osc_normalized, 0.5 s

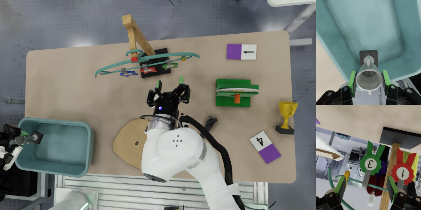R 596 -120 154, 84 -6 -53, -8 97 -23, 79. L 364 488 151, 1 0 -100, -92 40 -1, 49. Camera 467 -210 860, 5 19 -98, 1 -98 -19

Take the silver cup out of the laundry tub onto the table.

[-0.075, 0.095, -0.039, 0.241, 0.091, -0.150, -0.80, 0.244, -0.010, 0.266, 0.000, 0.007, -0.048, 0.77]
